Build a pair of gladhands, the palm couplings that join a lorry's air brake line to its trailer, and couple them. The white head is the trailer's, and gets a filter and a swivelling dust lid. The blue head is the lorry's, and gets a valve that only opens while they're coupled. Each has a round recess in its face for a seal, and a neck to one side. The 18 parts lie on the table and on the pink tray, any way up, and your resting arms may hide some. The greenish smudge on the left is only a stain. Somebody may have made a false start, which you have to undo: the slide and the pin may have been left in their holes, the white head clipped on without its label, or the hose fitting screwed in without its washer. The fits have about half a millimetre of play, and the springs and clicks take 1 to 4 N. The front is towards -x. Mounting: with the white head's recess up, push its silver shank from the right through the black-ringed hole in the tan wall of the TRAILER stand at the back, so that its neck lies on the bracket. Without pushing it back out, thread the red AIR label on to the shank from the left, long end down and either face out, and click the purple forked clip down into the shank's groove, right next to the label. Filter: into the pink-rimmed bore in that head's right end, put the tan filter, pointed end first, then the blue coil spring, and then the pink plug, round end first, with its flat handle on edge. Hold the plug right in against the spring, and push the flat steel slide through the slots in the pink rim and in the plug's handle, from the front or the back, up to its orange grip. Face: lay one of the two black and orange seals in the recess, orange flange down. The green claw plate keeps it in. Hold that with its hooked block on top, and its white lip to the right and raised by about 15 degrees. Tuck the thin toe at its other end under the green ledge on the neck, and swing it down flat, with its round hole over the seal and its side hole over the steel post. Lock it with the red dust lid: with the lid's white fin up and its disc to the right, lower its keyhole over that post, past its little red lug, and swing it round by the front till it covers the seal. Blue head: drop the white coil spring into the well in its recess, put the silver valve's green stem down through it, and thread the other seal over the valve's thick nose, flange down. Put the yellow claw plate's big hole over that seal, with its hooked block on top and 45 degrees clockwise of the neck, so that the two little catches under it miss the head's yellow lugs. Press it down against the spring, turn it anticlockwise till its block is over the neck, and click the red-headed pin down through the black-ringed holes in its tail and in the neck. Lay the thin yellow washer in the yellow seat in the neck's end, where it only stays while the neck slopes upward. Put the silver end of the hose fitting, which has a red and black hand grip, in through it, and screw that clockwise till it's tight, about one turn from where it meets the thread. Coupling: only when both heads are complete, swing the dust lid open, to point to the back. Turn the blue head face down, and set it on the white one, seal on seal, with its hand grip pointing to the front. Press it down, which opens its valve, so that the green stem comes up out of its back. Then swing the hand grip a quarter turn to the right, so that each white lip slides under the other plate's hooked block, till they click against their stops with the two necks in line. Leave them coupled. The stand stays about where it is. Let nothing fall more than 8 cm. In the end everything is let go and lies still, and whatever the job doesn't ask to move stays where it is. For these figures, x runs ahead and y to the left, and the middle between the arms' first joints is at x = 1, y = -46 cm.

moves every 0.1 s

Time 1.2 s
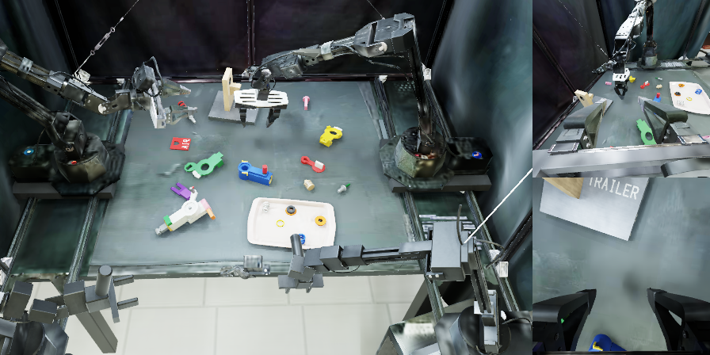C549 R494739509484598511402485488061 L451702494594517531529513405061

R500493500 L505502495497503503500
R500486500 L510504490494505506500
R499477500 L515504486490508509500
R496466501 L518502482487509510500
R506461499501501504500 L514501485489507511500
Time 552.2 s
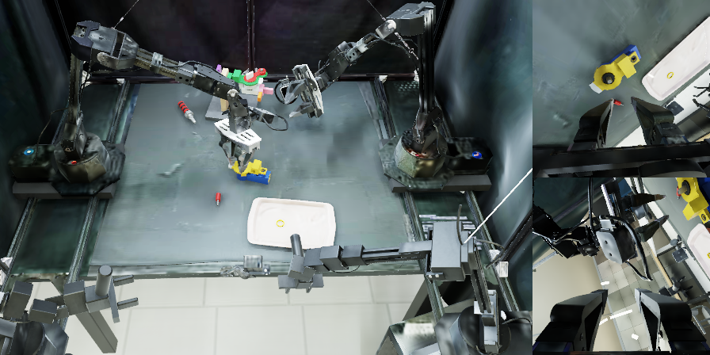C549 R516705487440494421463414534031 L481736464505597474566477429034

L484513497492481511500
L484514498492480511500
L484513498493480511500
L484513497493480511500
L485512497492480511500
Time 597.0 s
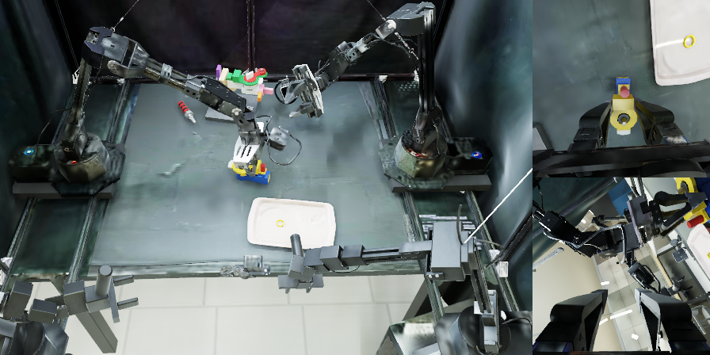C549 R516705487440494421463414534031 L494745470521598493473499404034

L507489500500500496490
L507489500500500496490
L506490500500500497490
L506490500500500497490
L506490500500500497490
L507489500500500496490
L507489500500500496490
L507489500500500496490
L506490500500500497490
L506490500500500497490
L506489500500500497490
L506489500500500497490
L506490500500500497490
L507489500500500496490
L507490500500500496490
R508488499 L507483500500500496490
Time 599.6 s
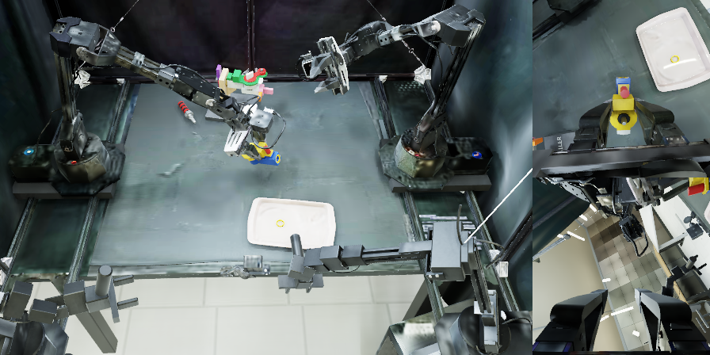C549 R531682485440494420463413534031 L499729473558581496462523410034

L510469506508507475490
L510468507508506476490
L510467508508504476490
L509468509508504476490
L508467509509504476490
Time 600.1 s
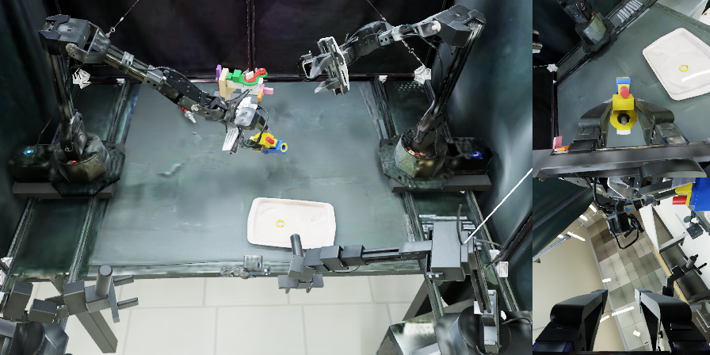C549 R531682484440494421463414534031 L502721474580560498464545418034

L508466509510504476490
L507466510510503476490
L506467511509502476490
R498503497504501495526 L505468511510501476490
R495506493507501491526 L505470510511501476490
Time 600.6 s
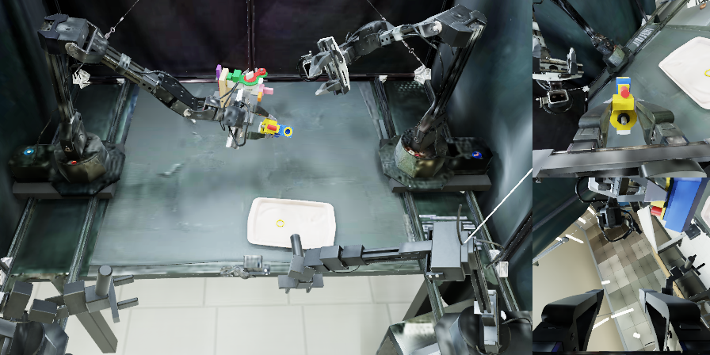C549 R531683484438498421460414533048 L506711478595531500478567429034

R493510490511502486516 L504473510511501477490
R492513488513502483500 L503477511510500479490
R491515490514504483500 L502479512510499479490
R491517493514506484500 L501479511511499478490
R491516497514509485500 L501483512511498479490
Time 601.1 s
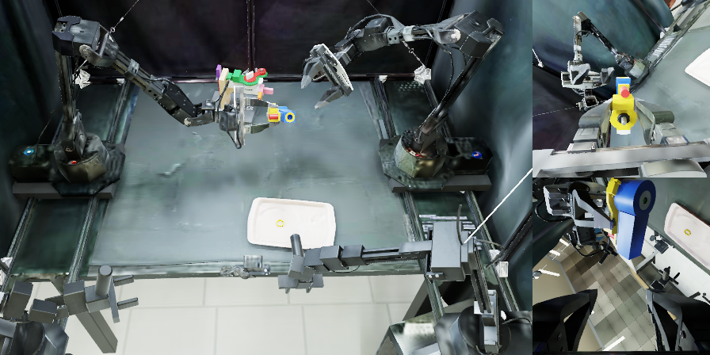C549 R528690481436528428440424524057 L507704481600501502500582442034

R491517500514510485500 L501485513511498479490
R492517503514512486500 L500491510507498486490
R493517505514513487500 L500494506503499492490
R494516508513515488500 L500495502500499495490
R495516510513515489500 L500495502500500496490
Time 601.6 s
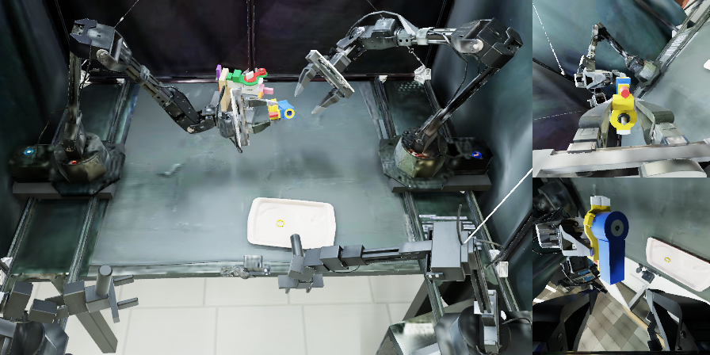C549 R526696482433552447430433524057 L508704484599488502511585449034

R495514513513517492500 L501495501500500497490
R494513515512518493500 L501497502
R495511518512519496500 L500496502500499497490
R495509519512519497500 L500495502499499497490
R495508520511520500500 L500496502500500497490
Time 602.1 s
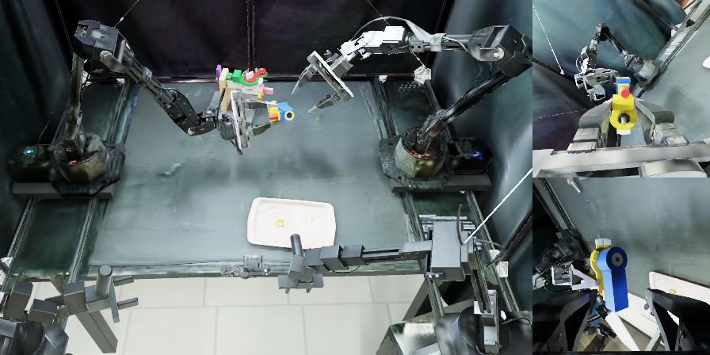C549 R525701489428565477431436535057 L508706484599488503512586450034

R495507520511520502500 L500497501500500497490
R496505519510520505500 L500496502500500497490
R496502518510519507500 L500493502499500497490
R496501515509518510500 L500492503499499497490
R496500512509517513500 L500491503499499497490
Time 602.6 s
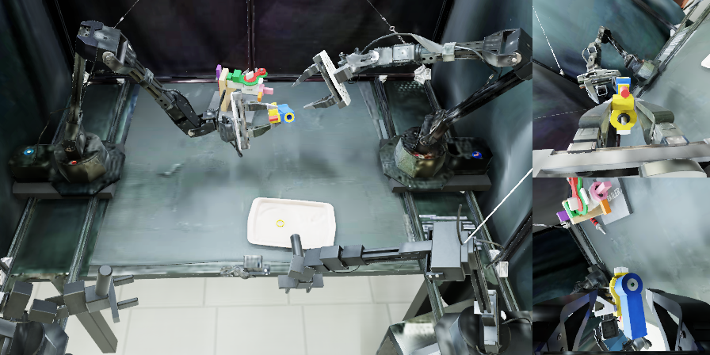C549 R524703498420559512453426548057 L508707484599488502512586450034

R496500504507513516500 L500492502
R496499497507509519500 L500492502
R498503490503504518500 L500492502
R498506486501500515500 L500492502
R498507485502497511500 L500492502
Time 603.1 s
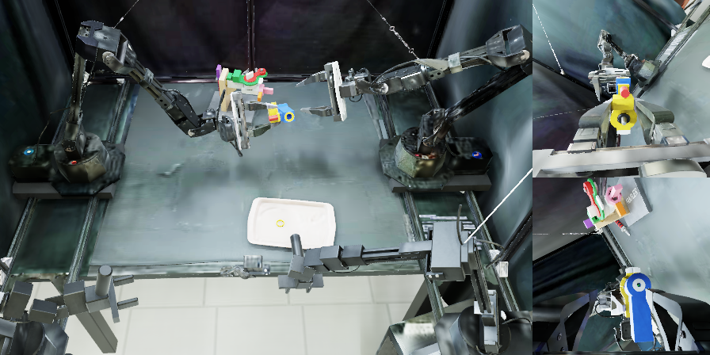C549 R524704496410537525480417551057 L508707484599487502512585450034

R497507486502496508500 L500493502
R497506488501497505500 L500494502
R495506492501497503500 L500494501
R493507494501497501500 L501495501
R492507494501497501500 L501495500
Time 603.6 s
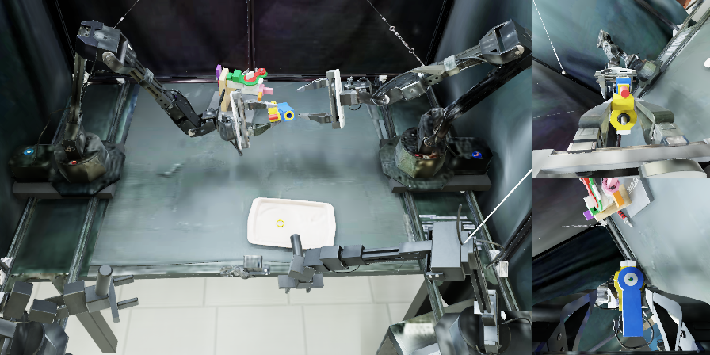C549 R524705494408531523485416551057 L508706484599486503513585449034

R492508494501497501500 L500496500
R492507494501497501500 L500496500
R494506495 L500496500
R495504495 L500496500
R497503496 L500496500
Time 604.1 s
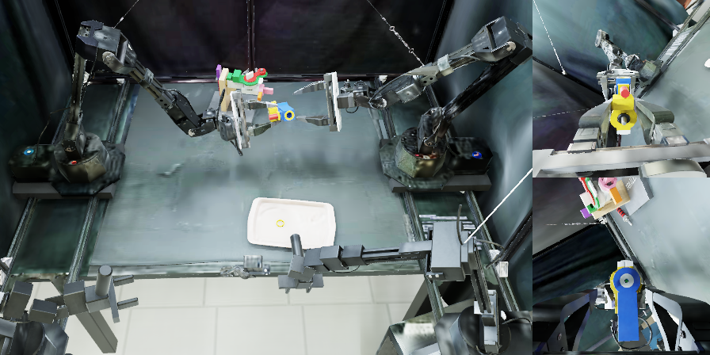C549 R522707493407529522485416551057 L508706484599486503513585449034

R497503496 L500496500
R497502496 L500497500
R497502496 L500497500
R497502497 L500498500
R497502496
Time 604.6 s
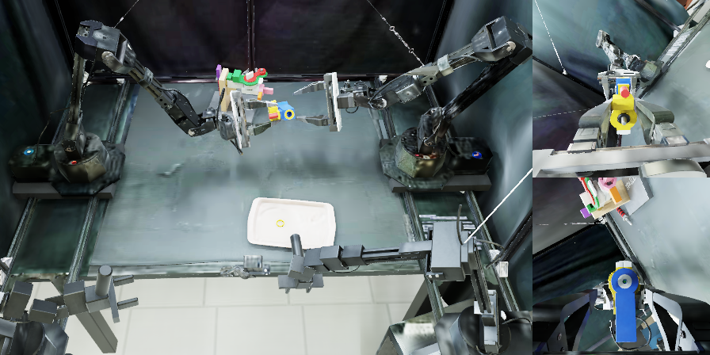C549 R522707493407529522485416551057 L508705484599486503514585449034

R497502497
R497502497
R497502497
R497503496
R497502496
R498501497
R498501498
R498501498
R498501498
R498501498
R498501498
R498501498
R498501498
R498501498
R498501498
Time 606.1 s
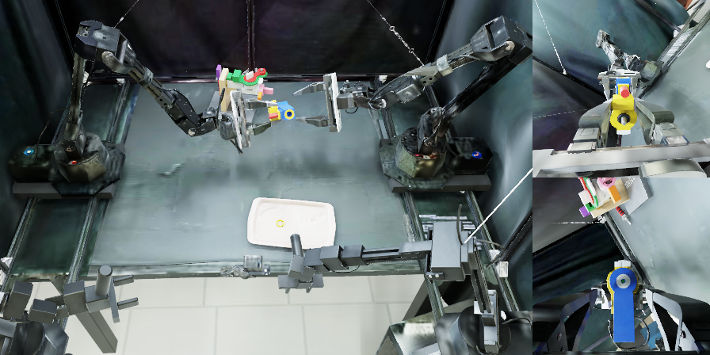C549 R521708492407530521485415551057 L508705484599486503514585449034

R498501498
R498500498
R498500498
R493502500
R487504500
R482503501
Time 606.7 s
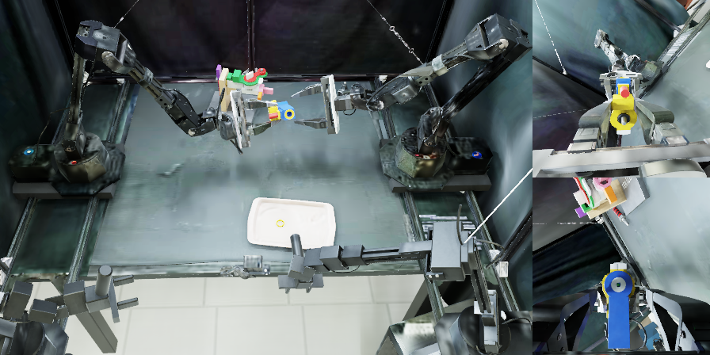C549 R520710493407531521483416551057 L508705484599486503514585449034

R480500502
R485498501
R486498501
R486498501
R486498502
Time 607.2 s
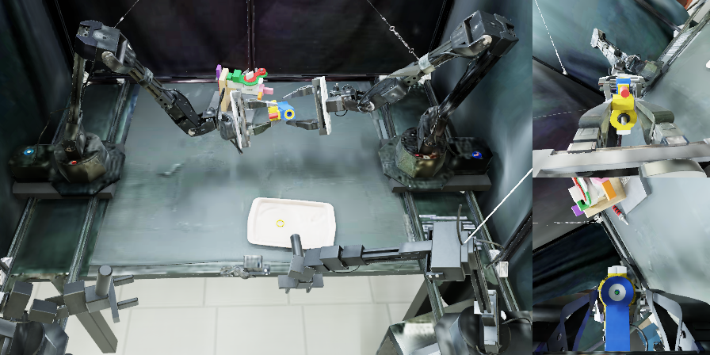C549 R515711493407531520483416551057 L508705484599486503514585449034

R489497501
R490497502
R489497502
R488498502
R488498503
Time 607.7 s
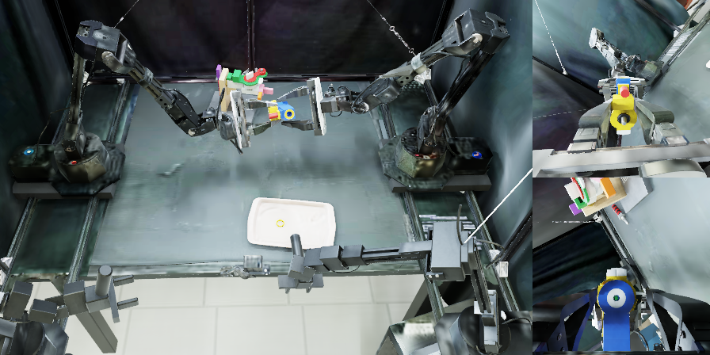C549 R511712494407531520483416551057 L508705484599486503514585449034

R491496502
R493495502
R495495502
R496495502
R496496502
R496496502
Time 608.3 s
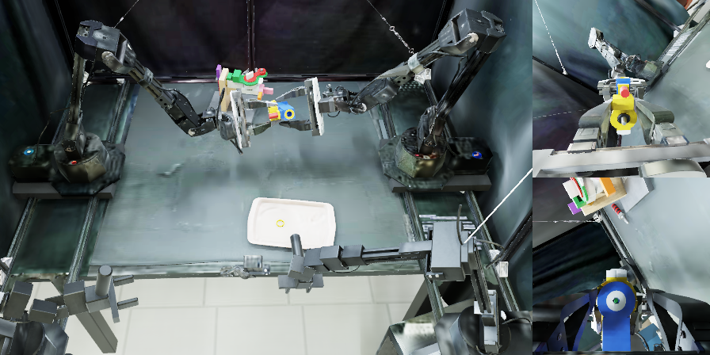C549 R510713494407531520483416551057 L508705484599486503514585449034

R496495501
R497495502
R497495502
R497495502
R497495502
R497495502
R497496501
R498497501
R498498500
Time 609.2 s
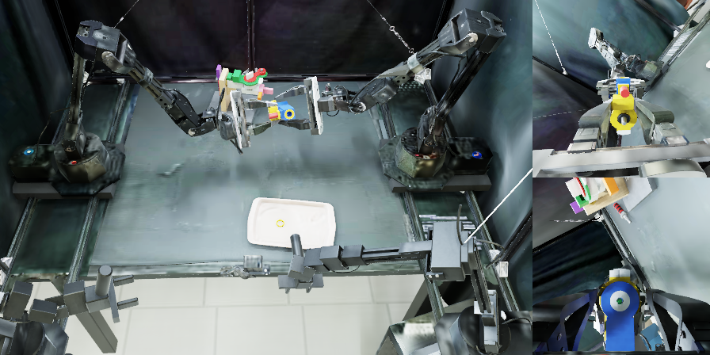C549 R510712494407530520484415550057 L508705484599486503514585449034

hold
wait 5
R500500500500500500460
R500500500500500500460
R500500500500500500460
R500500500500500500462
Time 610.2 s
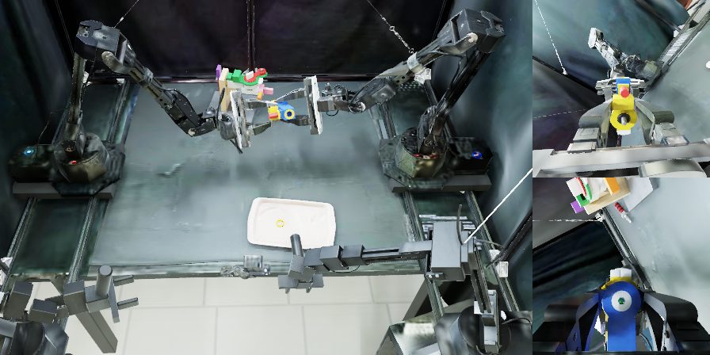C549 R509711494407530520484415550038 L508705484599486503514585449034

R500500500500500500462
R500500500500500500462
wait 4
L500499500500500500517
L500500500501500500517
L500500500500500500515
L500503500
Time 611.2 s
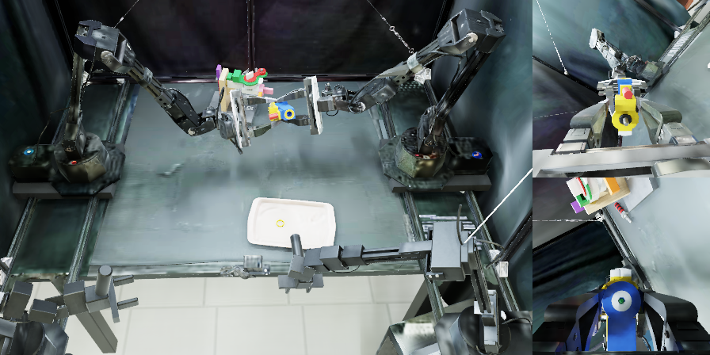C549 R509712494407530520484415550038 L508704484599485503515585449049

L500503500
L500503500
L500503500
L500504500
L501503500
L501503500
L500503500
L500503500
L500503500
L501503500
L501502500
L500503500
L500503500
L500503500
L500503500
L500503500
L500503500
L501502500
L500503500
L490505500
L481506499
L473506499
L470504500
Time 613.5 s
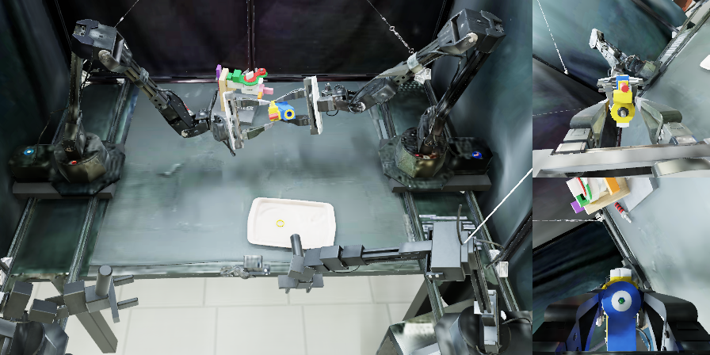C549 R509711494407530520484415550038 L502706484599485503514585449049

L474490496498501500492
L478476492496503500492
L485477491496503500495
L486478487493504503500
L485476481490506506500
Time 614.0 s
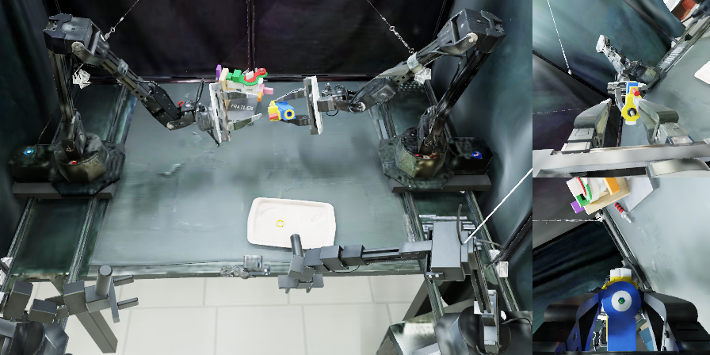C549 R509711494407530520484415550038 L495696481599486501512581443042

L483473478488506506500
L483477475486507509500
L483481472484508512500
L486487473484507515500
L490494473484506517500
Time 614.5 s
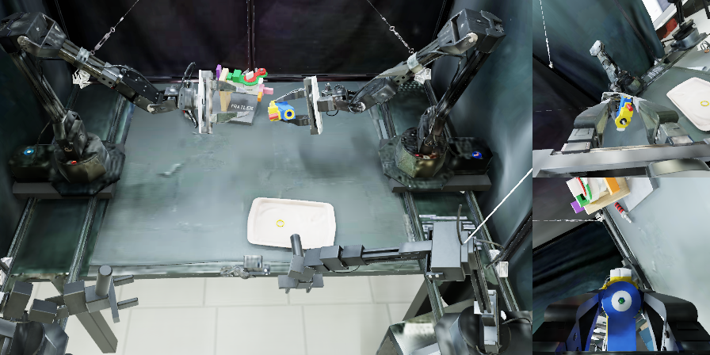C549 R509711494407530520484415550038 L488685471600497493496568427042

R489496500499501496490 L496500475485505518500
R477493500498501492490 L501502476486504518500
R470496498495500486490 L505506477487503519500
R470503495492499483490 L508509478488502519500
R475509492490498481490 L512513477489501520500
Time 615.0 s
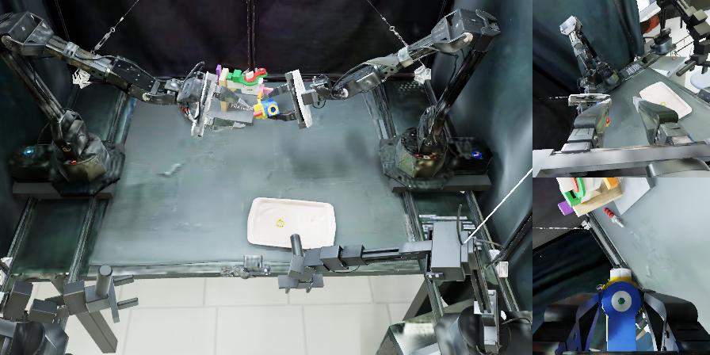C549 R500711495414547519470422556038 L488687460595526485475544414042

R479511490489496482490 L515517478490500521500
R483514488487495482490 L517523476490499522500
R487517489487495483490 L518526476491499522500
R491518491487494484490 L519529477493498522500
R493517491486494485490 L520532477495497522500
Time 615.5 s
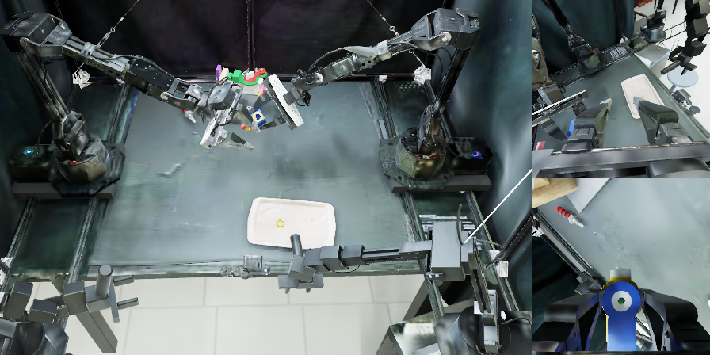C549 R494718490427568504449442564038 L493696451584551481467522408042

R495510494490496491490 L514522484498498515500
R497509494490496492490 L513523484499499513500
R498512493489496491490 L515527484498498515500
R498511495490497492490 L513526485498498514500
R498509496489496493490 L512527484499498514500
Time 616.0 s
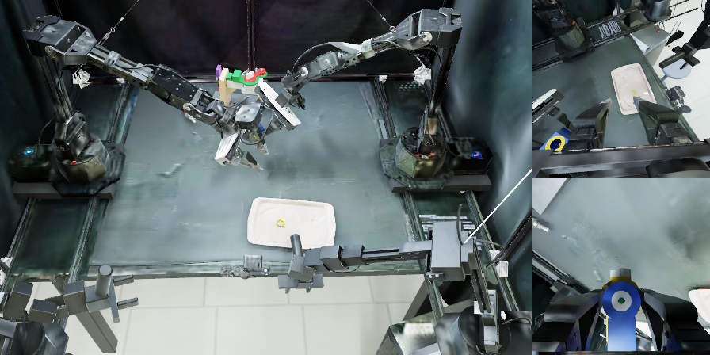C549 R493726487440579486436464568038 L499708444569570483467509406042

R499510495488495493490 L513531483499497515500
R499509496488496493490 L512531483499497514500
R500508496488497494490 L511533484500497514500
R501508496488497494490 L511535484500497514500
R501508497487497494490 L510537483501497514500
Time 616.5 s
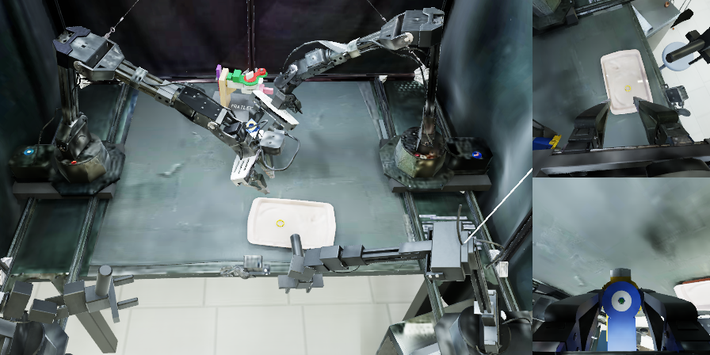C549 R493732486450581468429483568038 L503723437552584486471502404042

R502508499486497495490 L510538485501497513500
R501506499486497496490 L509538486502497512500
R501505499487497496490 L508538488502498511500
R501502499490498498490 L506527491501499508500
R501501500489499498490 L506522492501499505500
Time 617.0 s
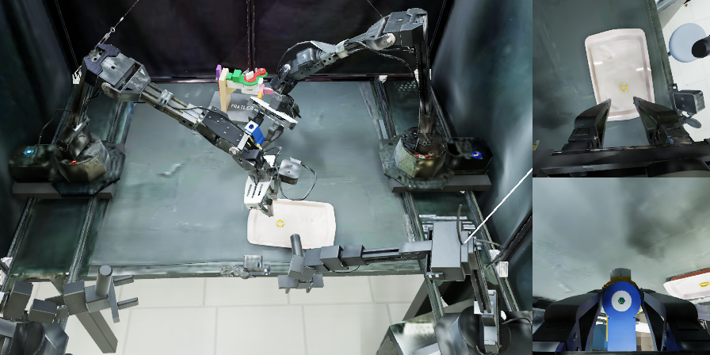C549 R494736486457577453425499566038 L506739433538592489475499403042

R501502501489499498490 L507519494501499503500
R502502501489499499490 L507518495
R502500500490499499490 L506515495501500502500
R501498500492500499490 L505510496
R500498501492500500490 L503504498
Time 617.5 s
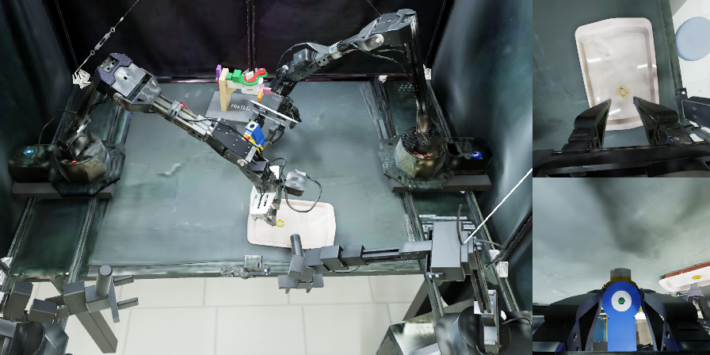C549 R495739486460572443424509565038 L507747431534594491477499403042

R501500502491500500490 L502500498
R502500503491501500490 L503497498
R502499503491501499490 L503497498
R502499503491501499490 L502498498
R502499502492500500490 L501498498
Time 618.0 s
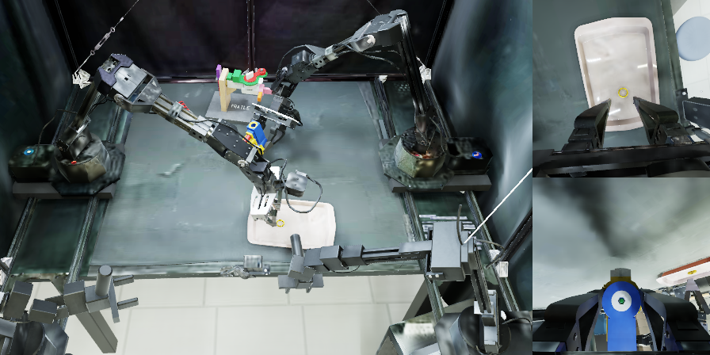C549 R497742488461566435425518563038 L508747431534594491477499403042

R501497501494500500490 L501498498
R499495500497500501490 L501498498
R499493498 L501498498
R499493498 L501498499
R499493498 L502498500
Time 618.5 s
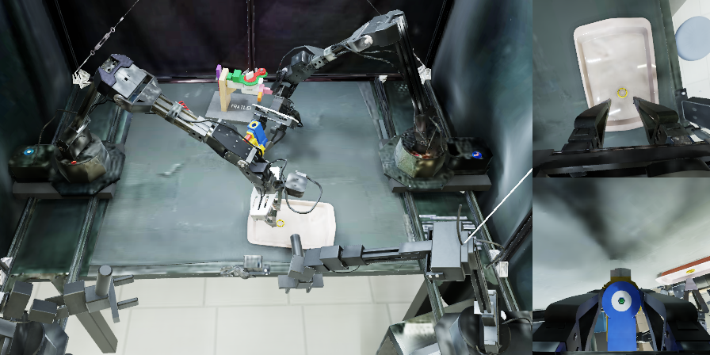C549 R497742489462564433425520563038 L508747431534593491477499403042

R499493498
R499493498
R499493498
R499493498
R499493498
R499494498
R500495499
R500494499
R500495499
R500496499
R500495499
R500495499
R500495499
R500495499
R500495499
R500495499
R500495499 L502504500
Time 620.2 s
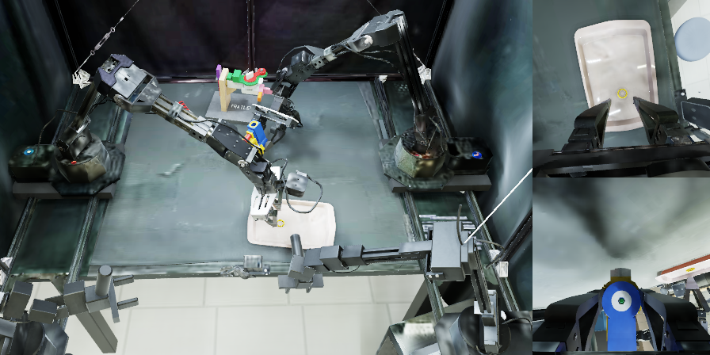C549 R497742488461563433425520563038 L508747431535593491476499403042

R500495499 L504507498
R500495499 L505510498
R500495499 L505511498
R500495499 L504507499
R500495499 L503507499
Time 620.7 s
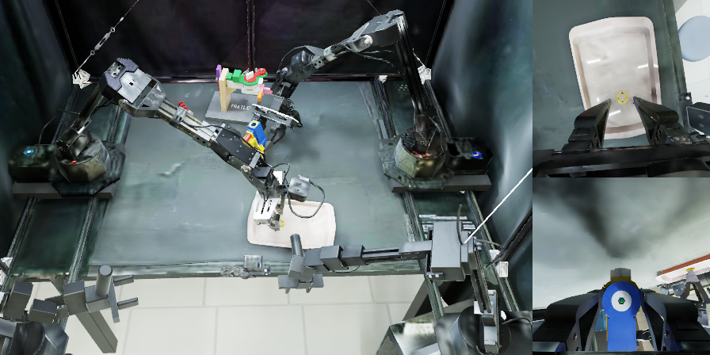C549 R497742488461563433425520563038 L509751430534593491476499403042

R500495499 L504507499
R500495499 L504507499
R500496500 L503505499
R500496500 L502504499
R500496500 L501504500
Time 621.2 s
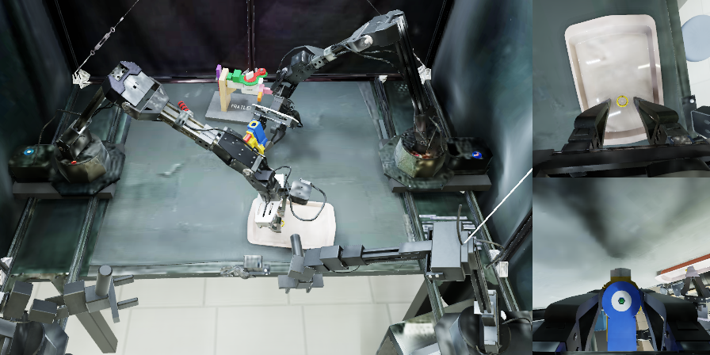C549 R497742488461563433425520562038 L510753430534593491476499403042

R500496500 L501504500
R500496500 L500504500
R500497500 L500504500
R500498500 L500503500
L499503500
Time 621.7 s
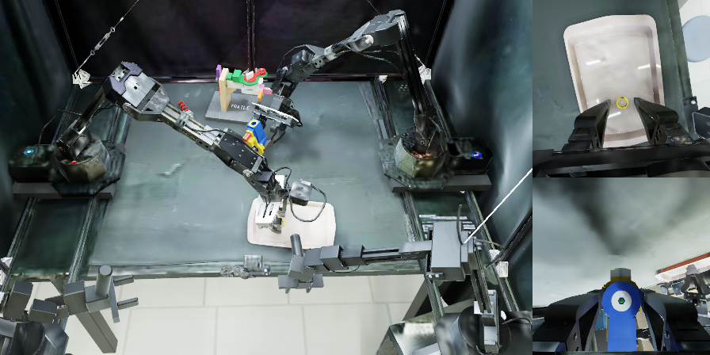C549 R496741488461563433424520562038 L511754430535593491476499403042

L499503500
L499503500
L499503500
L499503500
L499503500
L499503500
L499503500
L499503500
L499502500
L499502500
L499502501
L499502500
L499502500
L499502500
L499502500
L498502500
L497502501
L497502501500500500460
L497501501500500501460
L496502501500500501472
L496501501500500501479
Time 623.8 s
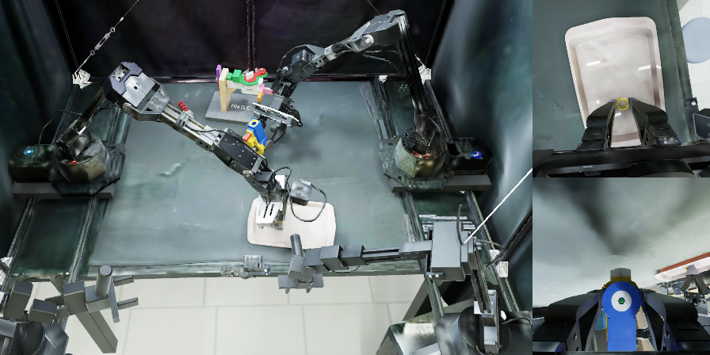C549 R497741488461563433424520562038 L511754430536593491476500403021

L496502501500500501479
L496502501500500501480
L496502501
L496501500
L496502501
L496501501
L496502501
L496502501
L496502501
L496502501
L496502501
L496502501
L496502501
L497502501
L496502501
L496502501
L496493501
L496485501
L497478500
L500470500
L503471499
L505474498499501497490
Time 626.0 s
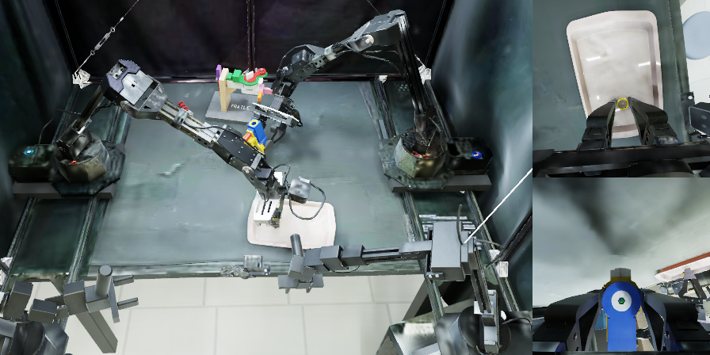C549 R497741488461563433424520562038 L509751430532595492477499403021

L506479498499501497490
L506481498499501496490
L506482498499501496490
L506482498499501496490
L505482498499500497490
L505482498499500497490
L506481498499501496490
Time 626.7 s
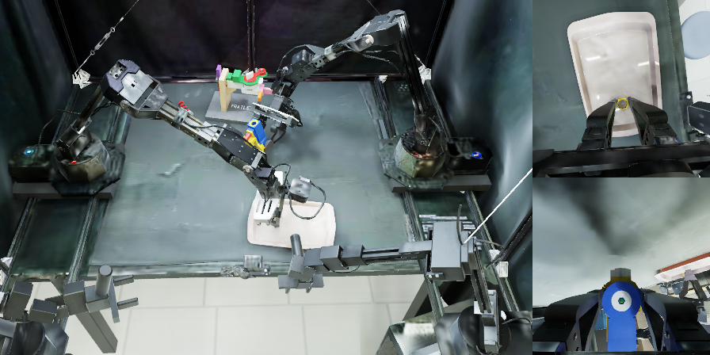C549 R497741488461563433424520562038 L509751430531595492477499403021

L505483498499501496490
L506481498499501496490
L505482498499501496490
L505483498499501497490
L505483498499501497490
L504483498499500497490
L505483499499500496490
